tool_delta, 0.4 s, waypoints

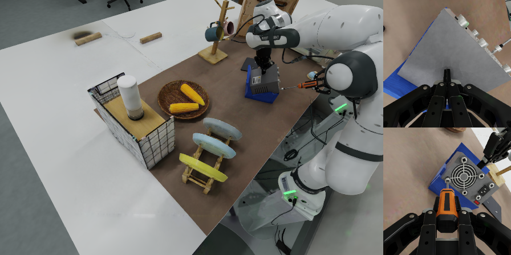R 649 580 678, -83 52 19, -15 -54 83, 25. L 453 609 796, 37 92 -9, 41 -26 -87, 0. Camera 743, 6 83 55, 100 -8 0

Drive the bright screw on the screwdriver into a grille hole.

R500499507500500500475 L503505509498500500499
